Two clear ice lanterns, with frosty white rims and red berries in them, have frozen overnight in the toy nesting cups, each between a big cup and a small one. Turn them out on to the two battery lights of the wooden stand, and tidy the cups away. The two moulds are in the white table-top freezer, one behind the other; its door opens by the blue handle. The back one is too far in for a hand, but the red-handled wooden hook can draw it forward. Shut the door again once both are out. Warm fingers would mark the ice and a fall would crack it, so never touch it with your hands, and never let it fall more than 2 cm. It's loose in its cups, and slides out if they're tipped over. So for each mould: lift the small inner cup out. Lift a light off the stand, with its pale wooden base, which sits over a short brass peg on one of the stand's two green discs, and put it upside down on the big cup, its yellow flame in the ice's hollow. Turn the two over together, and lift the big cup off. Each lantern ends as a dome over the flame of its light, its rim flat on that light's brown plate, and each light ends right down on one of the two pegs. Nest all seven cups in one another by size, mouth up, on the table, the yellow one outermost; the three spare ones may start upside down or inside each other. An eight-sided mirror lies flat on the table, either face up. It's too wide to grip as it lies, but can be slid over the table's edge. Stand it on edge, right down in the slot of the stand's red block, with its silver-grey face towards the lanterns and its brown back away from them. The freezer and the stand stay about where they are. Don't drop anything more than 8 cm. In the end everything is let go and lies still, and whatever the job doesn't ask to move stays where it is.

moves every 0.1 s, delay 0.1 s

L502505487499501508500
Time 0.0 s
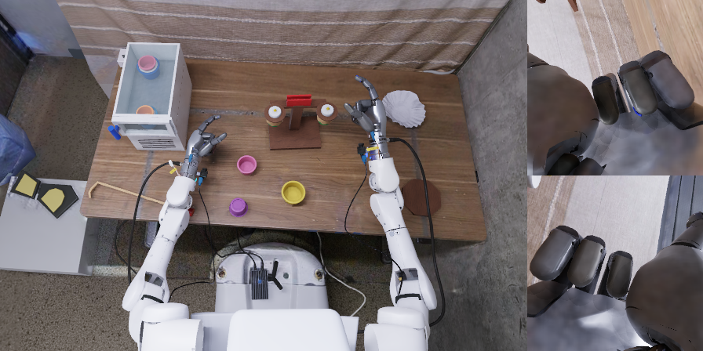C568 R564715399413467538465487407095e601744260 L466761397594489531476545586095e420745257

L504511474499501516500
L505514465498502520494
L506516464498502520494
L506514464498502520500
L506515464498502520500
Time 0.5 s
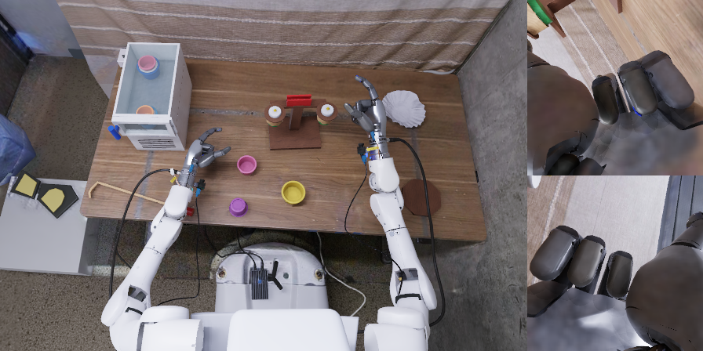C568 R564715399413467538465487407095e601744260 L468768382592524530463536586090e408739246

L506514464498503520496
L506514464498503520500
L507514464498502519500
L507514464498502519500
L508514463497502520494
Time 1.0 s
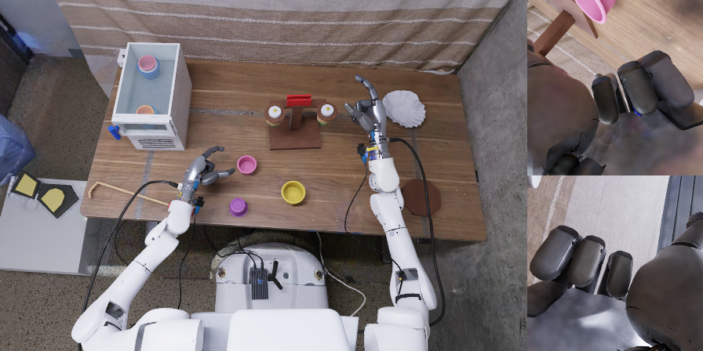C568 R564715399413467538465487407095e601744260 L470774367581553526456524586086e398731238

L507513464497502520494
L508512464498503519500
L508513464498503520500
L508513466498502518500
L509511470498502514500
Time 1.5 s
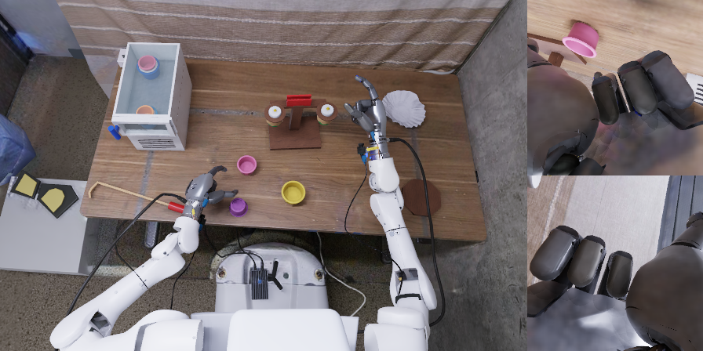C568 R564715399413467538465487407095e601744260 L471780351558578523452509587079e392723235

L507509476498502511500
L505506485499501507500
L504503489500501506500
L503504490499501506500
L503504489499501505500
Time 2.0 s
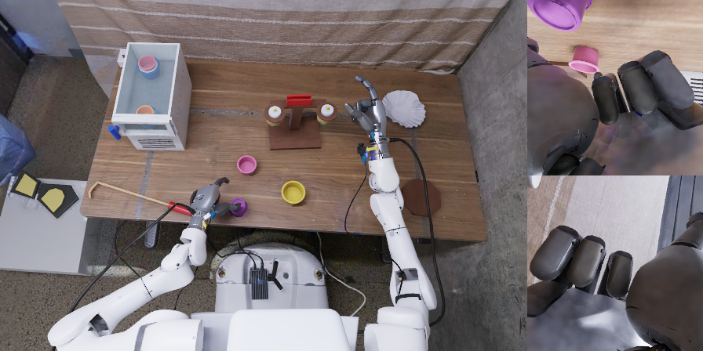C568 R564715399413467538465487407095e601744260 L473784343546586521452504588079e391722235

L503503491499501505500
L503503492500500505500
L503502492500500504500
L504503492499501503500
L503502493499501503500
